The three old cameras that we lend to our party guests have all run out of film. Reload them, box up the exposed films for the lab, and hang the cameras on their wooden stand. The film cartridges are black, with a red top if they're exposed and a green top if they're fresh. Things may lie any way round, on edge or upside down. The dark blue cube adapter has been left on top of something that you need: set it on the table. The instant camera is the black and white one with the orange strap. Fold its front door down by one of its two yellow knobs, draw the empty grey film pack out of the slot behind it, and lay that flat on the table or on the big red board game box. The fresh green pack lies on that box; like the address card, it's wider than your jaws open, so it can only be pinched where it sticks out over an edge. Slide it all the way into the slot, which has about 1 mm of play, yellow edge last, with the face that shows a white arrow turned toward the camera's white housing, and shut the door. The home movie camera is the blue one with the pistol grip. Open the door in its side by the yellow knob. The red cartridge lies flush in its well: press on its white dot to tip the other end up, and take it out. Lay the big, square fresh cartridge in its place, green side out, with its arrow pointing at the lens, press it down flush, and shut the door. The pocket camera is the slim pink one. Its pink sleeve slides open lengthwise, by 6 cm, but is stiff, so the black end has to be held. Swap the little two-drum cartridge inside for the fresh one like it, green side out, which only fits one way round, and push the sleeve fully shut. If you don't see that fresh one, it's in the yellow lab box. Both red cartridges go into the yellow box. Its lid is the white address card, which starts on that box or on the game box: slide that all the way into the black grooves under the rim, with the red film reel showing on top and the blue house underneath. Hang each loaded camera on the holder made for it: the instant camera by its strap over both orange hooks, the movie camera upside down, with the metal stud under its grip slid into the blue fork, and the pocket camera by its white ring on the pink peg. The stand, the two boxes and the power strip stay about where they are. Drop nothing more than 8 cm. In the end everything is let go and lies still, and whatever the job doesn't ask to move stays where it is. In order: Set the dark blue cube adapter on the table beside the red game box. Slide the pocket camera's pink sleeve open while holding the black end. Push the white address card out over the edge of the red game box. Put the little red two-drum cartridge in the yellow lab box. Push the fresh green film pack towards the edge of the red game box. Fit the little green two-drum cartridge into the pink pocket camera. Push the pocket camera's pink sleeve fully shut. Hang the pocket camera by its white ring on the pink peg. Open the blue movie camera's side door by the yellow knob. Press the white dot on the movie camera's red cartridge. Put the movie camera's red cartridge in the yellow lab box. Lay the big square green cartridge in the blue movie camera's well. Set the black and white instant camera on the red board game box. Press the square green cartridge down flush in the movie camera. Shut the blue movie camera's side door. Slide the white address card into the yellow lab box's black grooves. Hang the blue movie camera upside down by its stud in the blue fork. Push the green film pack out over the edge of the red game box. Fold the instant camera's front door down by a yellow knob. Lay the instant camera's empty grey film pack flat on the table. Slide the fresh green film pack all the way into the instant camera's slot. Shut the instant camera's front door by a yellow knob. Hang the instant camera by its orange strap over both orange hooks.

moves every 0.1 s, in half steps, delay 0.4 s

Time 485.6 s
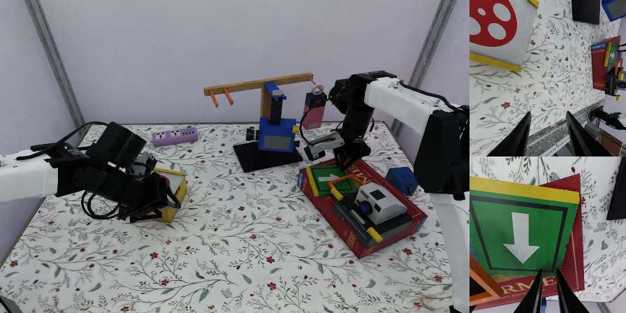C540 R572643401499600504480496598019 L463632357551581528584445506051

R494522494493498496500
R494518494495498497500
R494518494
R494516494
R494516494
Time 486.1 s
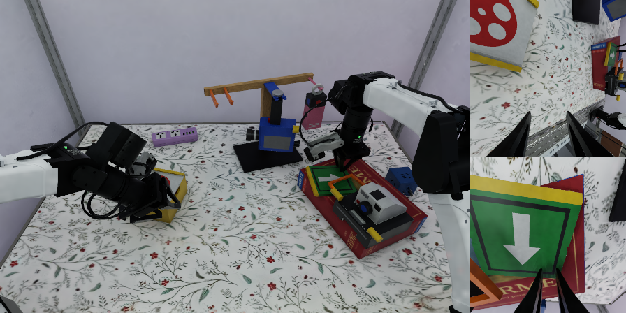C540 R572644401500600503479497598019 L463632357551581528584445506051

R494516494
R494516494
R496516495
R494516494
R496516495
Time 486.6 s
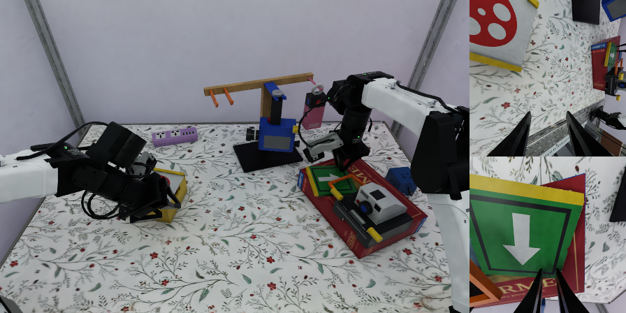C540 R572644401501600503478498598019 L463632357551581528584445506051

R494516494
R494516494
R496516495
R494502494
R494490494
R505486492494506501500
R516484489496512502500
R530484486499520502500
R543486485499526502500
R548488481496530502500
R556490479496532502500
R557490482497530501500
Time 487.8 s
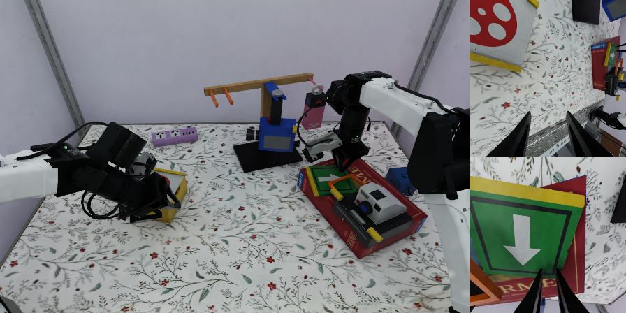C540 R572644401502600501478499598018 L463632357551581528584445506051

R554496482498524496500
R548502488498520496500
R542504489499516494500
R542510489497516493500
R542516489497514493500
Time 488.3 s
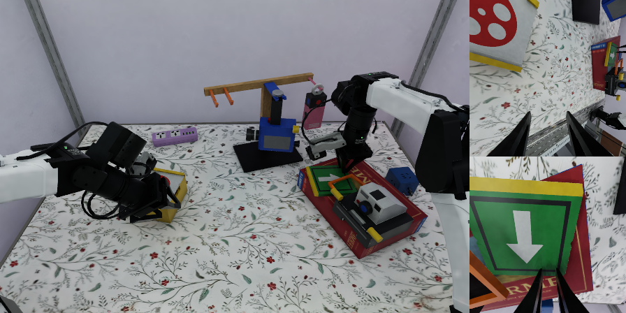C540 R574644400498600501488499599018 L463632357551581528584445506051

R542518489495514492500
R542518489494514494500
R542518489494514494500
R542518489494514494500
R542518489493512493500
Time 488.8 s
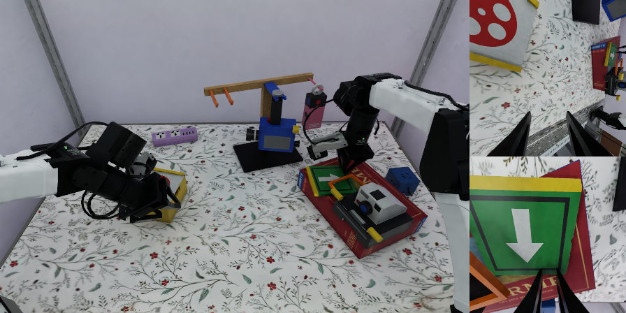C540 R574644400498600503490497599018 L463632357551581528584445506051

R542518489493512493500
R542518489493512493500
R542518489493512493500
R542518489493512493500
R544518490493512493500
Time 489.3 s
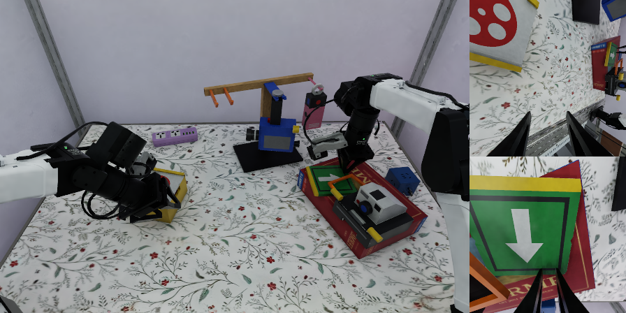C540 R574644400497600503490497599018 L463632357551581528584445506051

R542518489493512493500
R542518489493512493500
R542518489493512493500
R542518489493512493500
R500500500500500500500
hold
hold
R506500502
R506502502
R506502502
R506502502
R506502502
R506502502
R504502500
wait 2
R503492499
R503482499
R503474499
R503466499
R506458499
R508452498
R518454497503504499500
R530460498502508497500
R539468499502510497500
R545472500502510494500
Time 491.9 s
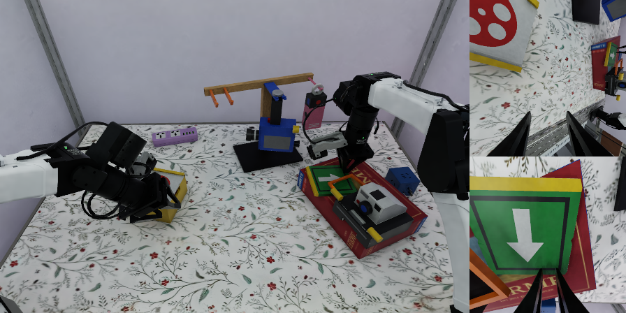C540 R574643399498600500490500600018 L463632357551581528584445506051

R539480501503508495500
R531488500503508495500
R521494501505504496500
R516500501505504496500
R515504502507504497500
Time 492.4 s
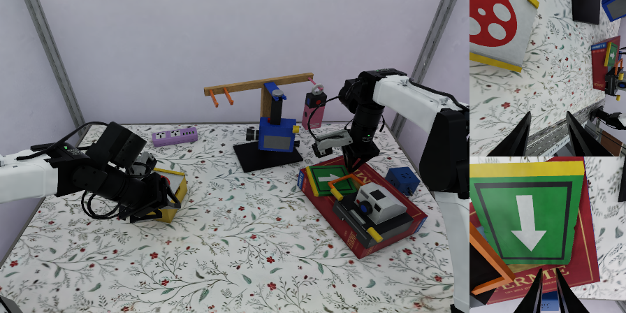C540 R578642399499600498493502600018 L463632357551581528584445506051

R512500507509504496500
R512494510511504498500
R512494510511504498500
R512500507509504496500
R512504507508504498500
